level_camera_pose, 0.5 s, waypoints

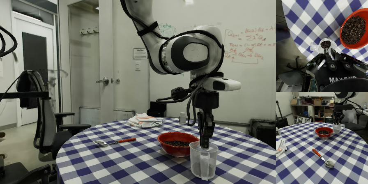R 204 202 496, 1 100 1, 18 -1 98, 19. Camera 294, 0 8 100, 100 0 0
R551551374501600501518499598019

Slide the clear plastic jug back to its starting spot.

R546539378503600494472506596028
